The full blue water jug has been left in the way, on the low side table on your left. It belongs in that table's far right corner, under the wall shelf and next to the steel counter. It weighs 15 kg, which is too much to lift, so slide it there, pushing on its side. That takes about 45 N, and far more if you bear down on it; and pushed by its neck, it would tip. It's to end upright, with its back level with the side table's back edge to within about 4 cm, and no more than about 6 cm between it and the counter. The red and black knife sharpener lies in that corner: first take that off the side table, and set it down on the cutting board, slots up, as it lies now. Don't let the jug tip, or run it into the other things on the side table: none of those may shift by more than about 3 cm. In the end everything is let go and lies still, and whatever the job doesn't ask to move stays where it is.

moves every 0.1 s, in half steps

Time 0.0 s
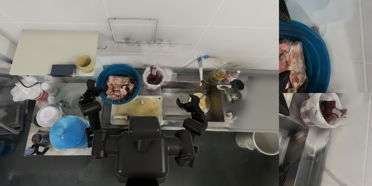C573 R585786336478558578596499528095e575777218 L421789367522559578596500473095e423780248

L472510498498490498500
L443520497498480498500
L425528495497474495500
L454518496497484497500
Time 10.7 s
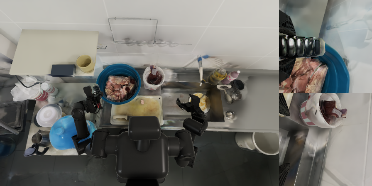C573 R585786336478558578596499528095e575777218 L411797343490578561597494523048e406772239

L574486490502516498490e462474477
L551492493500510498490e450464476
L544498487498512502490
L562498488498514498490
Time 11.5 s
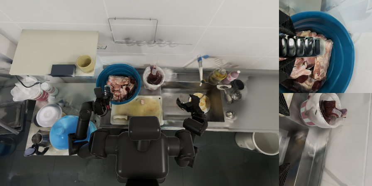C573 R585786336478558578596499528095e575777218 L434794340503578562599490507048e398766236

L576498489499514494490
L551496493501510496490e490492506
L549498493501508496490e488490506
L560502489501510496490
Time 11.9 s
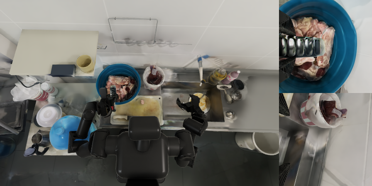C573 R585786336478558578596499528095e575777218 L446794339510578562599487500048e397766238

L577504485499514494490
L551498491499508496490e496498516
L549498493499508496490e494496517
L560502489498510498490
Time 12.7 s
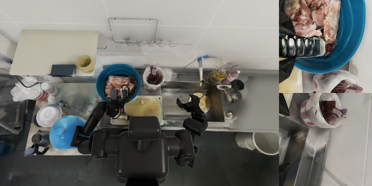C573 R585786336478558578596499528095e575777218 L469796334523578558597480488048e400768245

L573510484497514493490
L549504491499508496490
L549506493498506498490
L562512490497508497490
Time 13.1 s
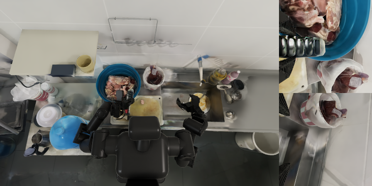C573 R585786336478558578596499528095e575777218 L480797332528579555596477483048e404770248

L577516485495510495490e524512528
L547510492498506498490e505502522
L547510490498508498490
L558516489496508499490
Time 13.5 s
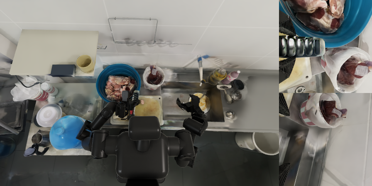C573 R585786336478558578596499528095e575777218 L492800329533579551594475478048e408773253

L573520484495510497490
L549512493497506497490
L547516492496506499490
L555524492496506501490e529508525
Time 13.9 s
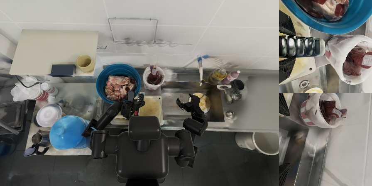C573 R585786336478558578596499528095e575777218 L503804327536581547593473475048e415776256

L571530485494508501490e536510529
L545518492496506501490
L545520492496504501490
L552530496495502503490
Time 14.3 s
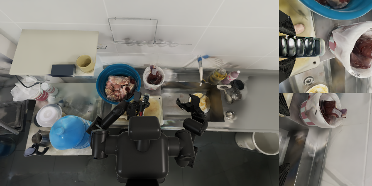C573 R585786336478558578596499528095e575777218 L513809325537583543592473473048e422777260

L567538487493504505490
L543524493495504503490
L542526495497502505490e527500527
L548538497496500509490e536498533
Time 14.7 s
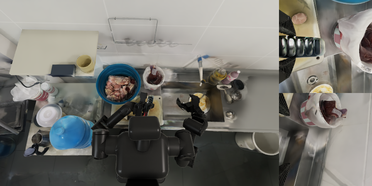C573 R585786336478558578596499528095e575777218 L522816324534585539593476473048e430779264

L562544490494504509490
L540528495497502505490
L533532497495498511490
L537548498495496521490e558494534
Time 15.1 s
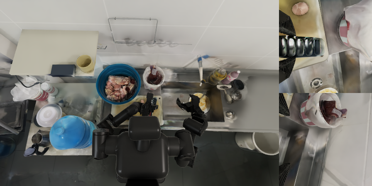C573 R585786336478558578596499528095e575777218 L530824323527589536595482474048e439779268

L545550494495496521490e559488540
L525550499498494526490
L510554502499490531490
L506552499498494518490
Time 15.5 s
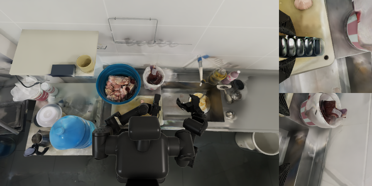C573 R585786336478558578596499528095e575777218 L535835322509593535598499479048e450777273

L505550497e502492519
L498538502e487490522
L497524503
L502508502
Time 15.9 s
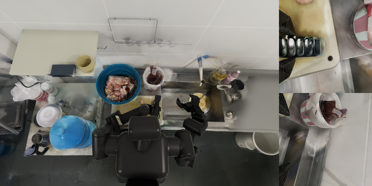C573 R585786336478558578596499528095e575777218 L535842322507594534598500480048e450776275

hold
L500500502502500500524
L502500502502500500524
L502500500500500500521
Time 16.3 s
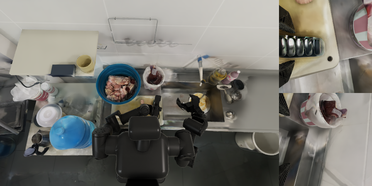C573 R585786336478558578596499528095e575777218 L535842323507593535598500480065e450776275

L500500500500500500510
hold
hold
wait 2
L498482491
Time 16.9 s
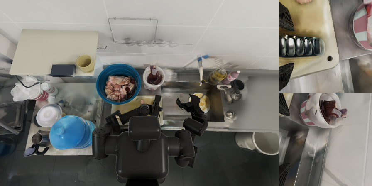C573 R585786336478558578596499528095e575777218 L534841322507593535598500480071e450775277

L497462485
L499434475500502498509e460456577
L495414470500500498509e446382666
L486440497507504504508
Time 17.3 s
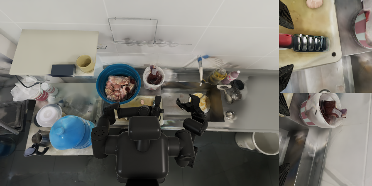C573 R585786336478558578596499528095e575777218 L535829316509594533598497481078e444767290

L487476513509506506500e492452554
L493500503e499486514
hold
hold
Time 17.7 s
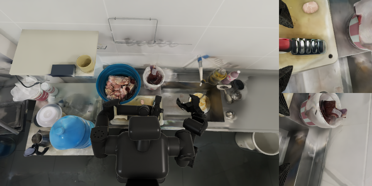C573 R585786336478558578596499528095e575777218 L534828317507593535598500480080e441762295

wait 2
L494486501500498484500
L487472501499496467500
L466468507500492463500
L458468505500490463500
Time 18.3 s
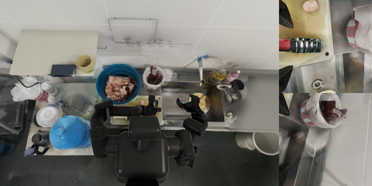C573 R585786336478558578596499528095e575777218 L530823318526590536596479483080e427762292

L441476507503488468500
L431482507506486473500
L438488502504486481500
L437492498504488484500
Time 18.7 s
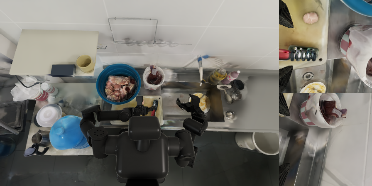C573 R585786336478558578596499528095e575777218 L519819320539582542592462490080e408760282

L433492499506488483500
L420496500506486485500
L448498496502490492500
L448498492503490495505
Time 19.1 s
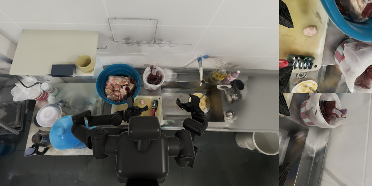C573 R585786336478558578596499528095e575777218 L506817320543577548588454495081e394754272

L441492491508490492505
L422500484506488491505
L448502484503492495500
L450504478502492498500
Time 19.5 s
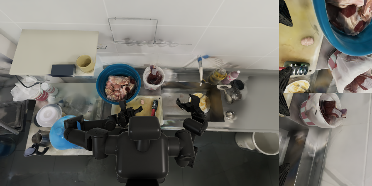C573 R585786336478558578596499528095e575777218 L495816319543571555586449499086e385748263

L443498473505492497500
L428504465505490497500
L451506472502494498500
L455508465500494500500
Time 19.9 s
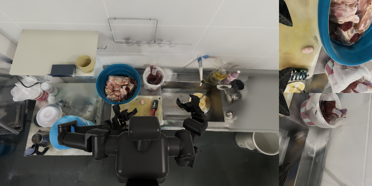C573 R585786336478558578596499528095e575777218 L483815314541568560585447501086e379741255

L449500462502492498500
L438506449502490500500
L457506462
L460508458498496502500
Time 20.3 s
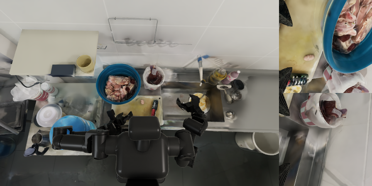C573 R585786336478558578596499528095e575777218 L474815307538566564585447504086e375734249

L453502456500494502500
L441508443499492504500
L462508459
L461512456497496503500
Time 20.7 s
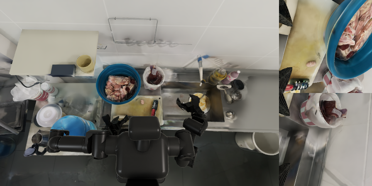C573 R585786336478558578596499528095e575777218 L465815300535566566585448508086e373728245

L453508452
L444514438497496505500
L461512456497496505500
L463514455495496505505
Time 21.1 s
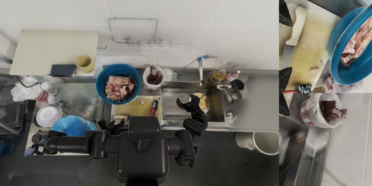C573 R585786336478558578596499528095e575777218 L457816291532567567586449510086e372723242

L454512450497496503505
L446516439497498505500
L463514455497498505500
L464514453495498505500
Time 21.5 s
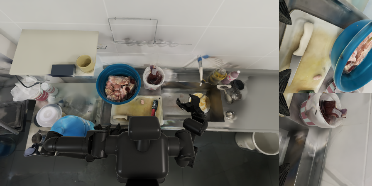C573 R585786336478558578596499528095e575777218 L448817282529569567586451513091e372720241

L457512447497498505500
L449518437494498507500
L465514455495500505500
L465510455497500505500
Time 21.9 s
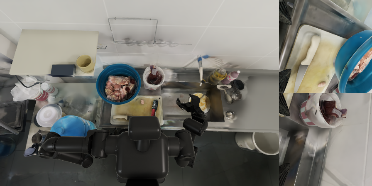C573 R585786336478558578596499528095e575777218 L440819274526571566588454515091e371718239

L458510449497498505500
L452516434494498507500
L469510454
L468512454495500505500
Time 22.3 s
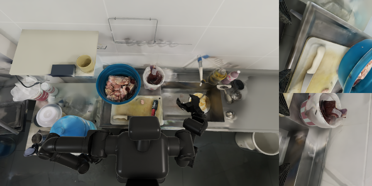C573 R585786336478558578596499528095e575777218 L433821264522573565589458517091e371718238

L459510447497500505500
L451510436494500507500
L468508454495500505500
L469506456
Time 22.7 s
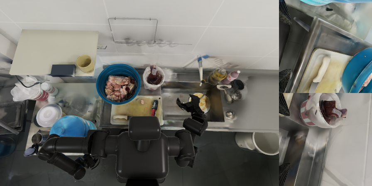C573 R585786336478558578596499528095e575777218 L425822256519575564590461518091e372719237

L460506450499500506500
L449510435496500509500
L469508454
L467506456497500505500
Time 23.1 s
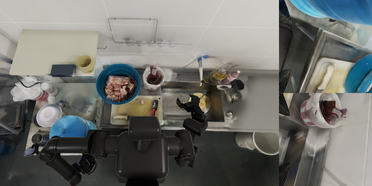C573 R585786336478558578596499528095e575777218 L417823247516576563592465519091e372721235

L456504451497500505500e502502482
L448504439496502507500e503502476
L463502455496500507500
L462502459496500507500
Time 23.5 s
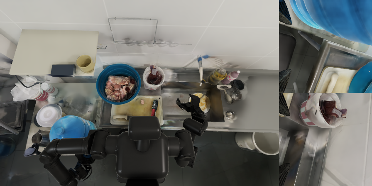C573 R585786336478558578596499528095e575777218 L408824238512578562593469520091e373722231

L452502460498500508500
L442502450498502510500
L460500460499502506500
L452496460498502508500
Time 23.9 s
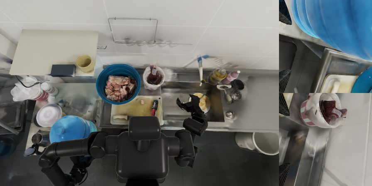C573 R585786336478558578596499528095e575777218 L399824232509578562594473519091e373720226

L438496459500502510500
L430496457499502512500
L452496468498502510500
L451496481500504510500
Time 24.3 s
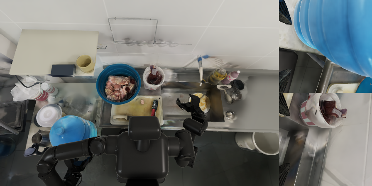C573 R585786336478558578596499528095e575777218 L388823226505578562596480518091e374716221

L437496488503506513500
L424494485503506515500
L449494488502504509500
L449496499504506509500
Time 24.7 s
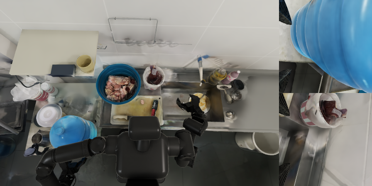C573 R585786336478558578596499528095e575777218 L376823224502577564598486514091e375715218

L437498506507508514500
L432498509507510516500
L449498507506506512500e510486474
L463504518506508508500e511488470
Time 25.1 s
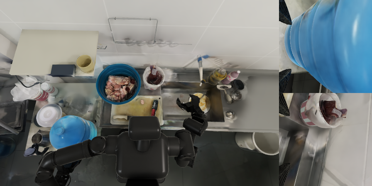C573 R585786336478558578596499528095e575777218 L366823225500574567599493508091e376714214

L465506519506508508500
L471508520506510508500
L478508517505506505500
L484508517505506503500e512498476
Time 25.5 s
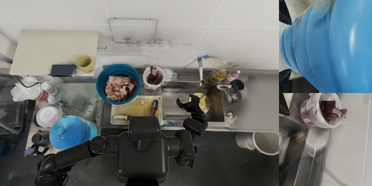C573 R585786336478558578596499528095e575777218 L362824229502572569600496501091e378714210

L487506513503504503500e513496472
L479502510503502505500
L484502509503504505500
L486504509503504505500
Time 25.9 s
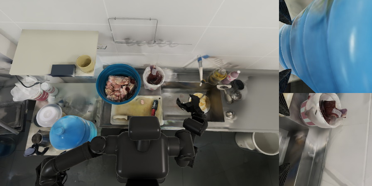C573 R585786336478558578596499528095e575777218 L359825231502570571600499499091e380714207

L488506509
L493504505e510500482
L496500501e510496482
L492496500
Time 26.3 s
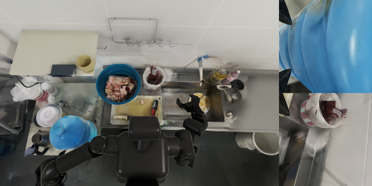C573 R585786336478558578596499528095e575777218 L359826232502570572600499498091e381714205

hold
hold
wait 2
L499500512502502500500e500502502
L501498533504502501500e490500516
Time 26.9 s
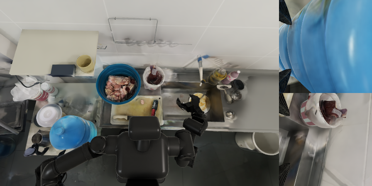C573 R585786336478558578596499528095e575777218 L358826233502570572600500498091e381714205

L501496541e486498524
L504496526e490498516
L499494520
L498494518
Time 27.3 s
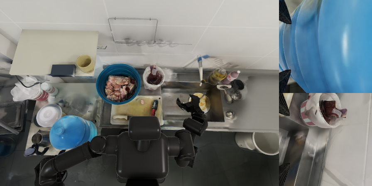C573 R585786336478558578596499528095e575777218 L359826235502570571600499497093e379713208

L498494518
L498494518
L498494518
L498494518
L498494518
L498494518
L498494518
L498494518
L498494518
L498494518
L498494518
L494490554510502502500e489500520
L495484620516502502500e474498560
L501480650520502501500e469498573
L496476661524502501500e471500571
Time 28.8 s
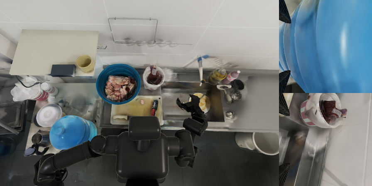C573 R585786336478558578596499528095e575777218 L359826235501573569600500499095e377712211

L497474666528506502500e476506560
L505482639523506499500
L497478694533506501514e472512568
L505482639525510499500
